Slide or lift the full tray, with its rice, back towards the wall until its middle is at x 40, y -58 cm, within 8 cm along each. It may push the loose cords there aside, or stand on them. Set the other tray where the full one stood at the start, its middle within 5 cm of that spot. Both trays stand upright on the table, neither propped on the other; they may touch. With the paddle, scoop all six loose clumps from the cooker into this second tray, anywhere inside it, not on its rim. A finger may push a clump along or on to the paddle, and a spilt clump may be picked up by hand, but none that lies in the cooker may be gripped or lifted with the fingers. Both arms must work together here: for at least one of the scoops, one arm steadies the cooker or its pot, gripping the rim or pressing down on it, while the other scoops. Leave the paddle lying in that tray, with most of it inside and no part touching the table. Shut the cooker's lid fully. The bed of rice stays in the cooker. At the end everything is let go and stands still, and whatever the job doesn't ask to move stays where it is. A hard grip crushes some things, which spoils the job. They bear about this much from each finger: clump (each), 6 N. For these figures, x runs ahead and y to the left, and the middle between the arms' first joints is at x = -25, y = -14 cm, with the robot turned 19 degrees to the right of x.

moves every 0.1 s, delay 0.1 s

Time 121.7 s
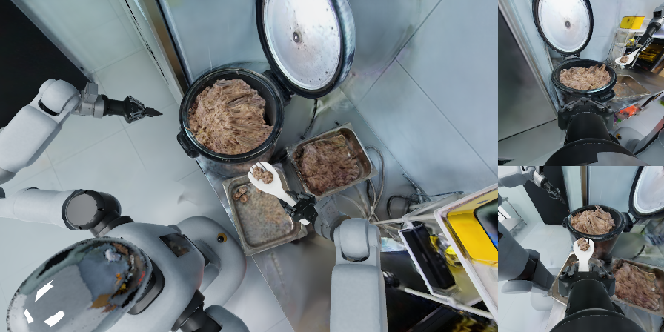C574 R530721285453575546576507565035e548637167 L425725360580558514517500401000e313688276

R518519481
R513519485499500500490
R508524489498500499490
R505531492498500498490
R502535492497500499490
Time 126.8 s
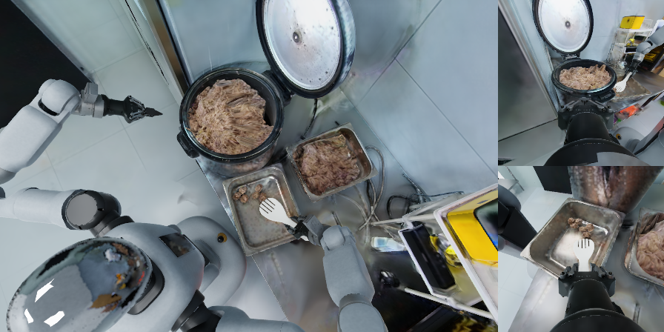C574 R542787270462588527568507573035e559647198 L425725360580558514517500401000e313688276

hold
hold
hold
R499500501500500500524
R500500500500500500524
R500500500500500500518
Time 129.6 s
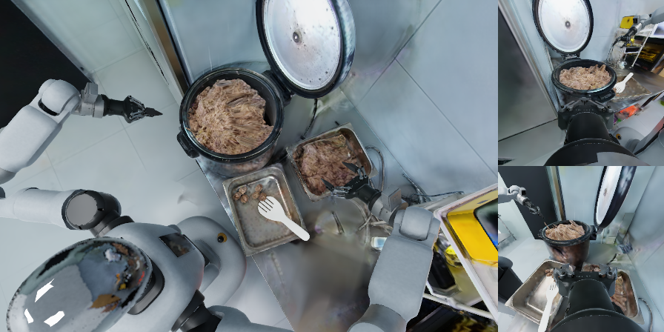C574 R570718310450556566580502559091e557645193 L425725360580558514517500401000e313688276

R508467541512503512500
R507467541512502513500
R507468542512502513500
R507468542513502513500
R506467542513502512507
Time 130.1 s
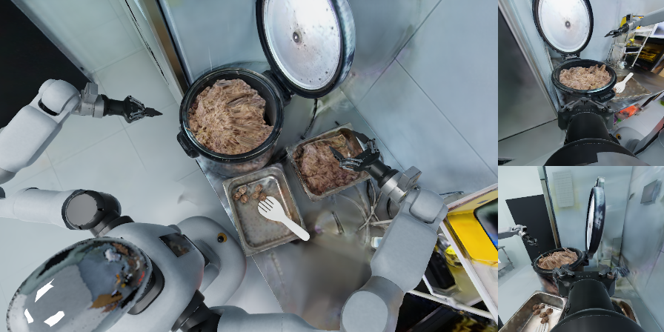C574 R573699332443526578582508557094e561656206 L425725360580558514517500401000e313688276

R505469542512502512507
R501471542509501509506
R498475541507501507500
R494478538505501504500e493516531
R492486534
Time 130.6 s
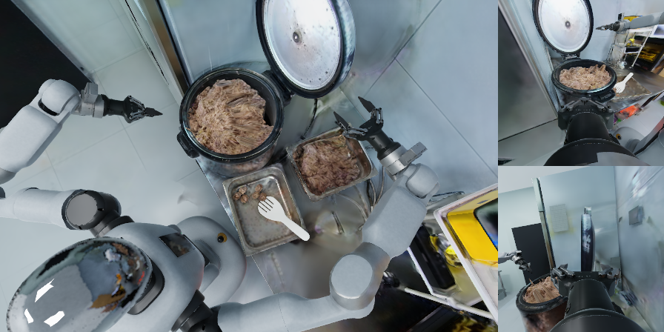C574 R574684353443503582582514556101e560667223 L425725360580558514517500401000e313688276

R494488524
R492492521501500500495
R492495520501500500495
R490497519
R494497512
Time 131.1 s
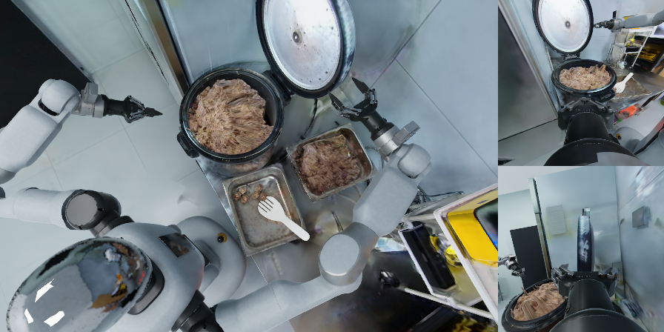C574 R569680365443501582581513556097e556671234 L425725360580558514517500401000e313688276

R496497509500501500493
R496498509500501500493
R492498508500499500495
R494498507
R497499505
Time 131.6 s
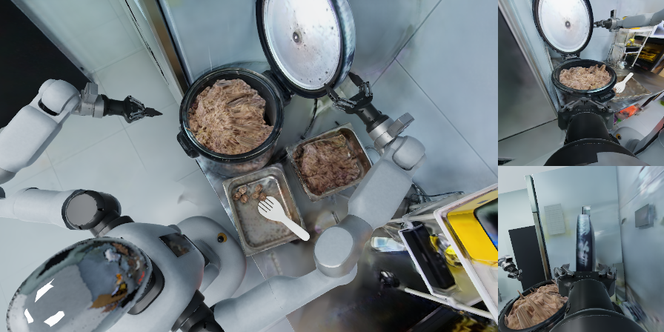C574 R566679370443501582582513556090e554671238 L425725360580558514517500401000e313688276

R497499504e501504500
R496499504e501504499
R498497503
R498499503
R498500503
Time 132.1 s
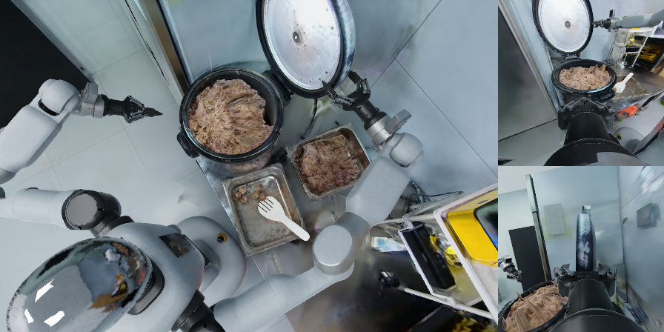C574 R565679372443501582582513556090e554673240 L425725360580558514517500401000e313688276

R498500502
hold
hold
hold
R498499498501500499484
R495498497502500498484
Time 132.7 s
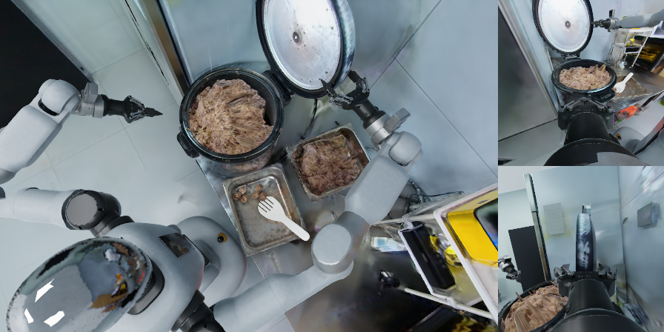C574 R564679373443501582582513556087e554672239 L425725360580558514517500401000e313688276

R490494492503500495481
R483492488505499492489
R472489482507498489493
R466489480508498487500
R461489477508497486500
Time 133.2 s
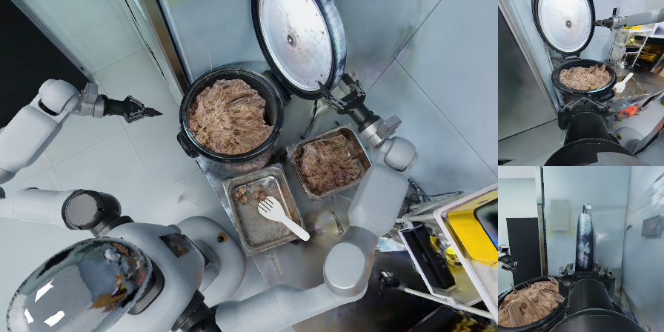C574 R559677369446502584584496554068e558664228 L425725360580558514517500401000e313688276

R461492477508498486500
R472495484505498492500
R473498484504498492500
R472501482505500487500
R478499484504500491500
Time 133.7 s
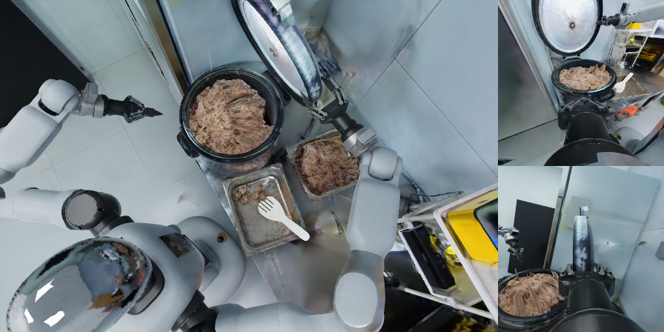C574 R545675360445504584579471553067e559653214 L425725360580558514517500401000e313688276

R476499484504500491500
R474501482505502487500
R476499484504500490500e500492477
R475501484504500491500e501497478
R475499484506502490500
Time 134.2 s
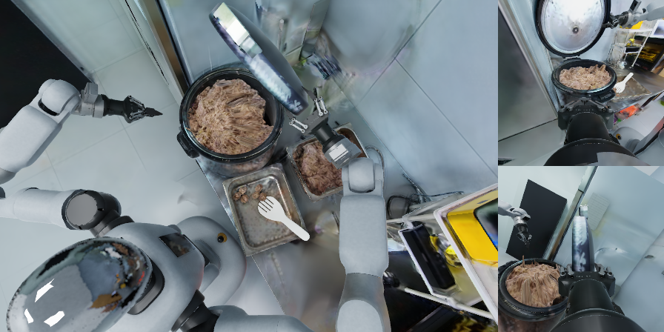C574 R533677352447509585572452550067e557645203 L425725360580558514517500401000e313688276

R474498484505501491500
R474501484505501491500
R473502484506502489500e498496479
R474501485505501491500e500500481
R474501486506501492500
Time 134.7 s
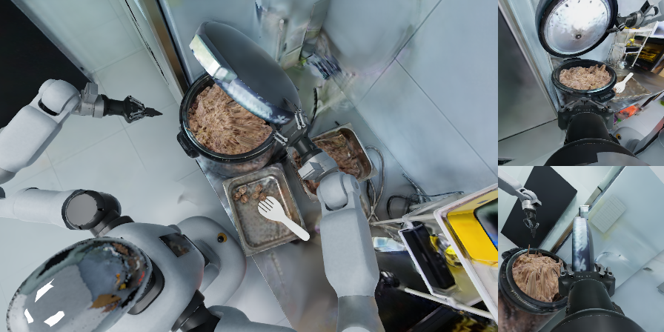C574 R520682345452513587562435544067e556642194 L425725360580558514517500401000e313688276

R472501486507502490500
R473504486506501491500
R474508486506501491500
R474509486507503490500
R473509487506502491500
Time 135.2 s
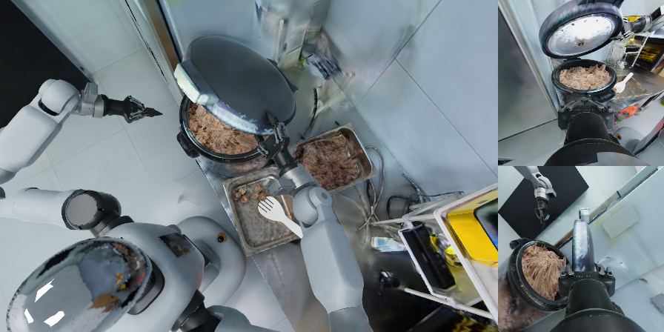C574 R509688338459513590549420535067e555640190 L425725360580558514517500401000e313688276

R473512487505501492500
R473514489507502491500
R473515489506501491500
R474520489505500491500
R477521490507501491500
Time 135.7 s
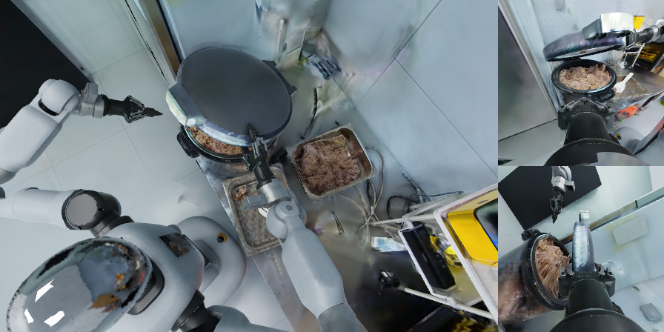C574 R497698333465512593534409525067e555640193 L425725360580558514517500401000e313688276

R477522491507500492500
R479524491506499492500
R481526491507499491500
R484522492506499493500
R486522492505499494500
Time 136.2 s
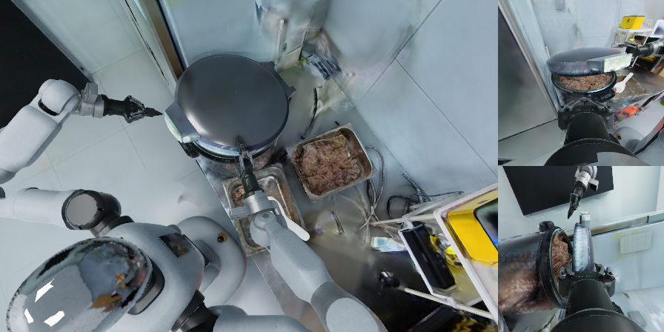C574 R490712329469508595518402513068e557645206 L425725360580558514517500401000e313688276

R488522491507499493500
R489520489505498494500
R493515490504498496500
R496506490504499498500
R497504490502500499500
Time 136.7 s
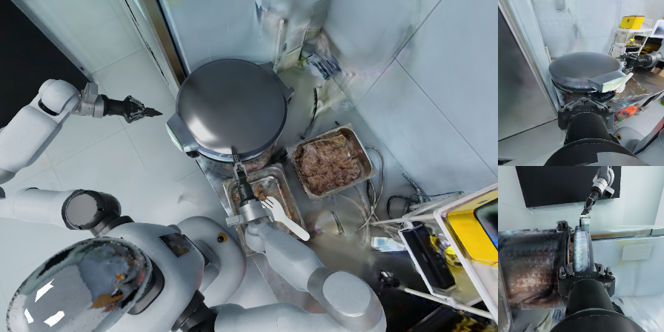C574 R487723325469504595506400506067e558652215 L425725360580558514517500401000e313688276

R497499488
R497497486502499500500
R498496482e500495495
R499495479e499493492
R499493475
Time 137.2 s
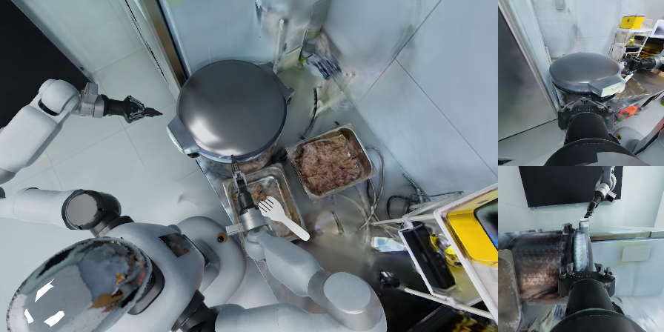C574 R487725318469503595505400504067e559653214 L425725360580558514517500401000e313688276

R501498475
R502499479
R501499483500501500504
R501499486
R501500489
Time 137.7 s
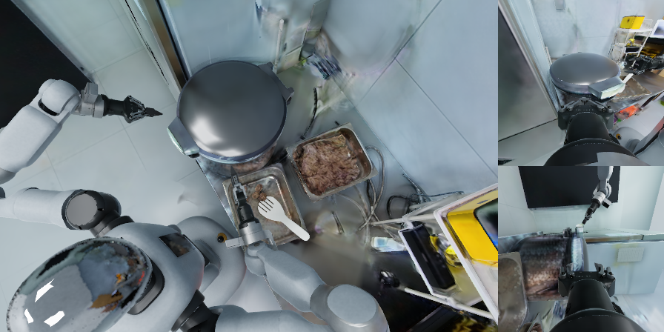C574 R487724308469502595505400503068e559651208 L425725360580558514517500401000e313688276

R501499491
R501499492
R501499493e498495500
R501499494e498495500
R499500494
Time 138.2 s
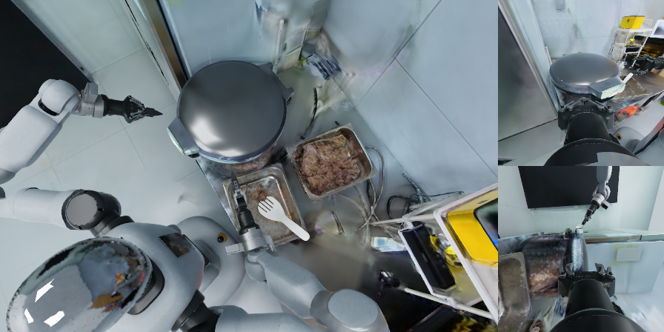C574 R487723304469501595505400503070e559650206 L425725360580558514517500401000e313688276

R499499494
R501499496
R501500498
hold
hold
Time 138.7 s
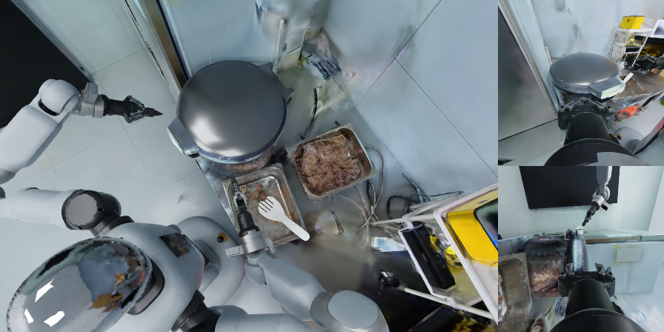C574 R487724302469502595505400503070e559649205 L425725360580558514517500401000e313688276

hold
hold
hold
hold
hold
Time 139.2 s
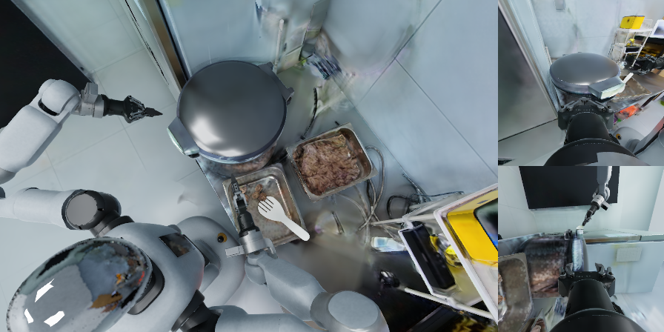C574 R487724302469502595505400503070e559649205 L425725360580558514517500401000e313688276

hold
hold
hold
hold
hold
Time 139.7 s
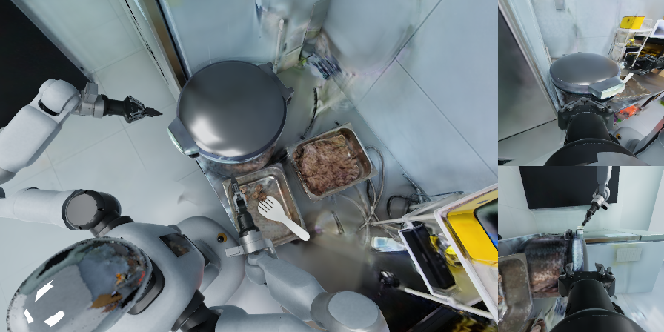C574 R487724302469502595505400503070e559649205 L425725360580558514517500401000e313688276

done
